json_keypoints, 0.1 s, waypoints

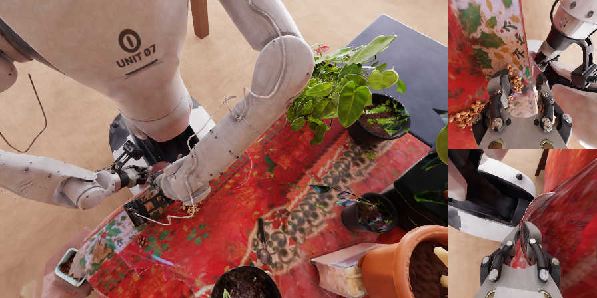R 92 -125 -76, -17 68 -72, 94 34 10, 6. L 214 -125 25, -38 -41 -83, -90 -2 43, 51. Camera 482 -38 734, -35 22 -91, 54 84 0
{"right": {"points": [111.9, -206.4, 9.8, 80.1, -129.7, -77.6, 104.1, -121.1, -75.1]}, "left": {"points": [259.5, -75.3, 124.5, 181.4, -125.3, 40.5, 245.9, -124.0, 10.0]}}

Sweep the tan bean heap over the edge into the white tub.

{"right": {"points": [111.9, -206.1, 10.7, 82.8, -128.2, -76.4, 101.5, -121.5, -74.4]}, "left": {"points": [247.0, -72.9, 123.0, 169.6, -125.1, 39.4, 234.5, -121.6, 8.2]}}
